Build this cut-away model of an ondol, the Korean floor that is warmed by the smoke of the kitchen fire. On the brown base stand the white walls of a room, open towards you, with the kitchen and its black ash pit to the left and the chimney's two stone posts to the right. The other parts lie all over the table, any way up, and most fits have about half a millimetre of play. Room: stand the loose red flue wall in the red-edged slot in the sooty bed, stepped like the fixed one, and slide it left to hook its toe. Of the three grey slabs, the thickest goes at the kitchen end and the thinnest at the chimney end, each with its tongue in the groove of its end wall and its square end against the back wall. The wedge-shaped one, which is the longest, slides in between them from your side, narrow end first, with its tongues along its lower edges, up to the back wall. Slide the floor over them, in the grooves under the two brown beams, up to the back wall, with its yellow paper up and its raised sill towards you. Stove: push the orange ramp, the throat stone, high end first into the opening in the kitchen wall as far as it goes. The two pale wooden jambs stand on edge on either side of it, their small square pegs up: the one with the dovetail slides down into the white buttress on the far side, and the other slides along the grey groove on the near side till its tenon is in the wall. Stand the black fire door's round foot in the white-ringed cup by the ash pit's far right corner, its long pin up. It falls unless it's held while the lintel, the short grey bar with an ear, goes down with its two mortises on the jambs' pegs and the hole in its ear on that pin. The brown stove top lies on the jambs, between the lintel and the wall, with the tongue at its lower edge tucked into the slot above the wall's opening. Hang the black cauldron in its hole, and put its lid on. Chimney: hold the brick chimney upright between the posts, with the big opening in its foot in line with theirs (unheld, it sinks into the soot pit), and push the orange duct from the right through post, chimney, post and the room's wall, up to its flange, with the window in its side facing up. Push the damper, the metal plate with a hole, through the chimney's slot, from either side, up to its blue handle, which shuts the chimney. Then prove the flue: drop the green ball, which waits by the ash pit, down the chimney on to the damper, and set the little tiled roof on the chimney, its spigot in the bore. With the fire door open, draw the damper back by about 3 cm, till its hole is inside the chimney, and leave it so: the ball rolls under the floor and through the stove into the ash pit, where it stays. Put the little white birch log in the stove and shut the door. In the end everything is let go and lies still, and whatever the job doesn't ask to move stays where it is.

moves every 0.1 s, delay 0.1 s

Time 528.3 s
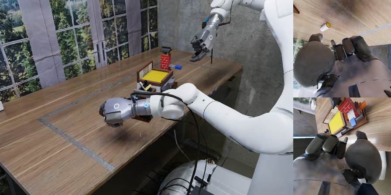C528 R560588523434569529538498592034e673534546 L468620441472579555411499455034e575575351

L499506503502496500500
L500504502
hold
hold
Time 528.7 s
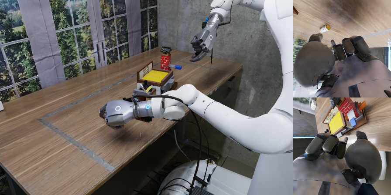C528 R560588523434569529538498592035e673534546 L468621442470578555412500452034e576577354

hold
L499512504500498500500
L498524506498497499500
L499526509498498498500
L496519510499498500500
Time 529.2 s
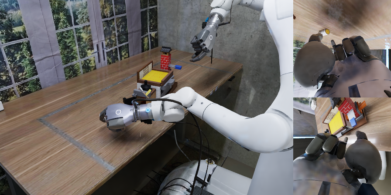C528 R560588523434569529538498592035e673534546 L467628443470580553414500449034e576579358

L495513509
L496511509
L498505505500500500473
L499501503500500500473
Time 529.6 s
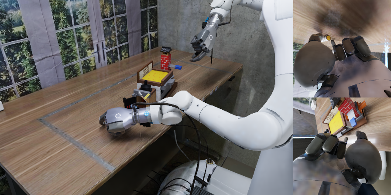C528 R560588523434569529538498592035e673534546 L466633446469579552414500448015e575580362

L500500501500500500493
L500500501500500500493
L500500501500500500493
L500497501
L500494500
L501486500
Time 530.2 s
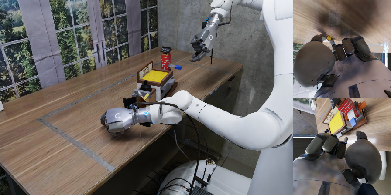C528 R560588523434569529538498592035e673534546 L466632446469580552414500448015e575580362

L501481498
L501475496
L501472496
L500481497
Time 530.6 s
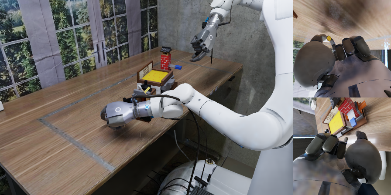C528 R560588523434569529538498592035e673534546 L467623445469580552414500448015e574579360

L500492499
hold
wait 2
L506485499500508501490
L512469499500515502490
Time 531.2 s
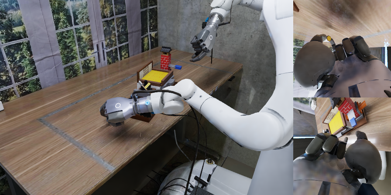C528 R560588523434569529538498592035e673534546 L468620446471579554412501452015e574577355

L518474497499517503490
L525488497499518502490
L532503497499519500490
L532508496498518500490
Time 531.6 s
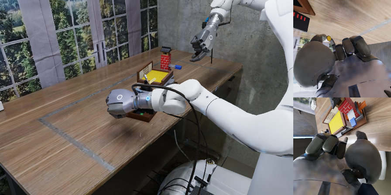C528 R560588523434569529538498592035e673534546 L477612446484578560403497477015e574567341

L531513497498518499490
L531515499498518498490
L526516502498517498490
L521515505498515499490
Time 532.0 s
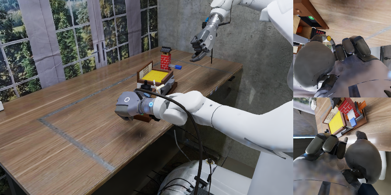C528 R560588523434569529538498592035e673534546 L490617448501579561400499503015e573559333

L515513504498511499490
L510511506499508499490
L507510509499506499490
L504508509500504499490
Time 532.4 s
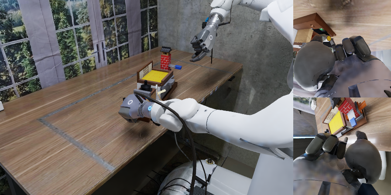C528 R560588523434569529538498592035e673534546 L495621450509580559401500516015e569556332

L503505508500504500490
L502505507500503500490
L502504506500503500490
L502505506500503499490
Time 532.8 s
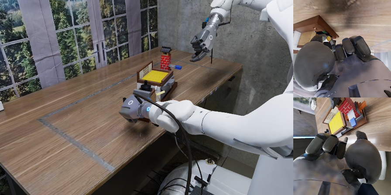C528 R560588523434569529538498592035e673534546 L496623453512580559402500520015e567557334

L502505506499503499490
L501503505
L500501503
hold
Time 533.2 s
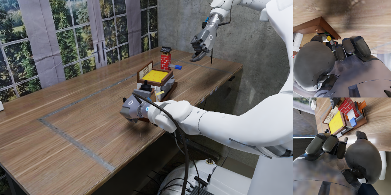C528 R560588523434569529538498592035e673534546 L497624455515580558403501523015e566558335

hold
hold
L501502506
L502503512500501501490
L504502516
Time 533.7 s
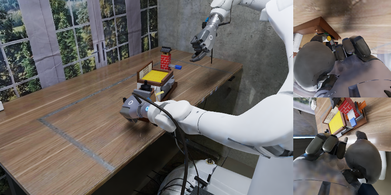C528 R560588523434569529538498592035e673534546 L497625457514581557403501523015e565559336

L503501516
L502501511
L502499510
L502500509
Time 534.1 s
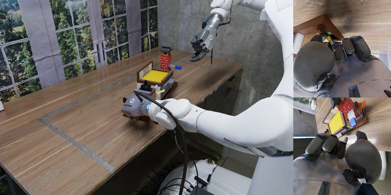C528 R560588523434569529538498592035e673534546 L498626461514581557403501523015e564562338

L502500510
L502500510
L502500506
L502500504
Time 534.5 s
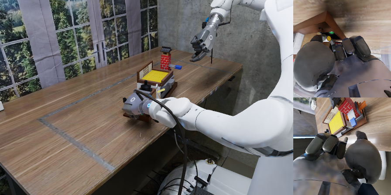C528 R560588523434569529538498592035e673534546 L498626464514581557403501524015e564563340

L501501503
L501502504
L501503503
L501502502
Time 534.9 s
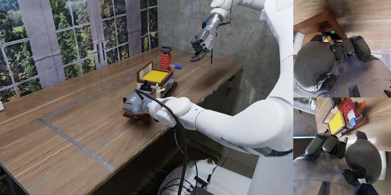C528 R560588523434569529538498592035e673534546 L498626465514581558403500524015e564564341

L501502500
L501502500
L501502500
L501502500
L501502499
L501502499
L501502499
L501502499
L501502499
L501502500
L501502500
hold
L501502499500500500514
L501501499500500500513
L501501499500500500509
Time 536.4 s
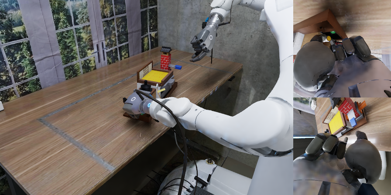C528 R560588523434569529538498592035e673534546 L499627465514581557403501523022e564564341

hold
L499498501
L499498501
L499498501
L499498501
L499498501
L499498501
L500498501
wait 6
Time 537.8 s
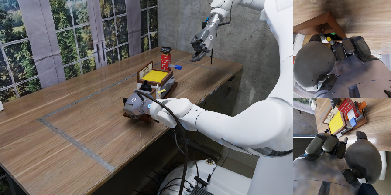C528 R560588523434569529538498592035e673534546 L499627465514580558403500523024e564564341

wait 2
L498500494
L497499489
L497500489506502499500
L497500492513504497500
